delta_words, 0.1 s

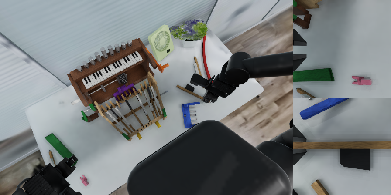R 322 832 260, 0 100 0, 48 0 88, 12. L -304 695 -44, -7 94 33, -75 17 -63, 15. Camera 848, 0 95 31, 100 0 0

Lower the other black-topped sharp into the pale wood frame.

R right 1 up 11 near 1 tipaway 0 close 12 L right 0 tipaway 0 close 1
